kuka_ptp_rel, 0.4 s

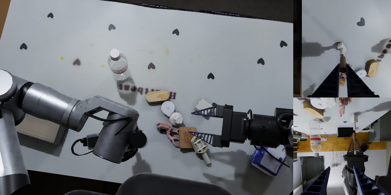R joints -9 -45 10 -94 -119 77 -2, 277 -103 197, -1 94 -33, -100 -1 0, 55. L joints -69 49 -75 -134 65 86 -120, 209 79 129, 0 0 -100, 95 31 0, 16. Camera 179 21 1018, 18 3 -98, 16 -99 0

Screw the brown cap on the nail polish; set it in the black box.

R: GRIP(55.5)
L: PTP_REL {A1 1.09, A2 -0.48, A3 -1.29, A4 0.49, A5 -2.02, A6 -0.64, A7 -0.03}
L: GRIP(0.0)
